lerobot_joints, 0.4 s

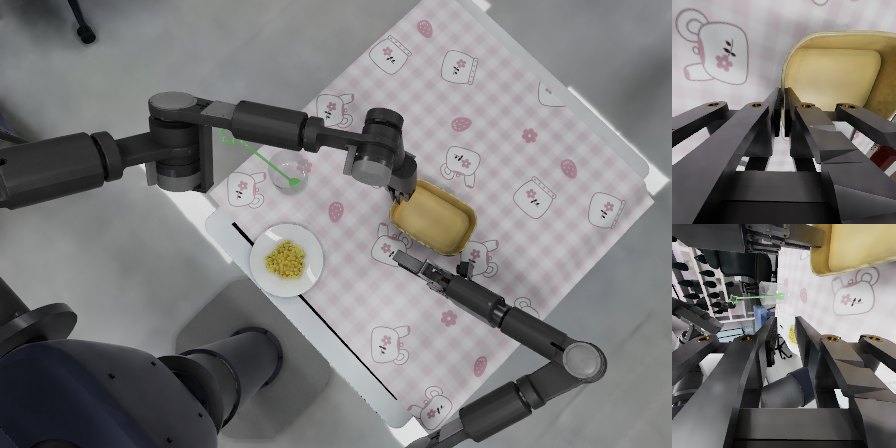R joints -59 87 100 -80 64 119 7, 478 -106 168, -17 85 -50, 11 -48 -87, 21. L joints -147 -105 153 -54 -48 84 -71, 579 -7 72, 3 -22 -98, 21 -95 22, 3. Camera 332 -73 1153, 11 11 -99, 71 -70 0
{"right_j1.pos": -59.2, "right_j2.pos": 86.6, "right_j3.pos": 100.1, "right_j4.pos": -79.5, "right_j5.pos": 64.0, "right_j6.pos": 118.9, "right_j7.pos": 7.5, "right_grip.pos": 28, "left_j1.pos": -147.2, "left_j2.pos": -105.2, "left_j3.pos": 152.8, "left_j4.pos": -53.8, "left_j5.pos": -48.5, "left_j6.pos": 84.3, "left_j7.pos": -70.7, "left_grip.pos": 4}

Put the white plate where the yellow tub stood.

{"right_j1.pos": -59.5, "right_j2.pos": 86.6, "right_j3.pos": 100.1, "right_j4.pos": -79.5, "right_j5.pos": 64.2, "right_j6.pos": 118.9, "right_j7.pos": 7.1, "right_grip.pos": 30, "left_j1.pos": -147.4, "left_j2.pos": -105.3, "left_j3.pos": 152.7, "left_j4.pos": -53.0, "left_j5.pos": -48.6, "left_j6.pos": 83.6, "left_j7.pos": -72.7, "left_grip.pos": 0}
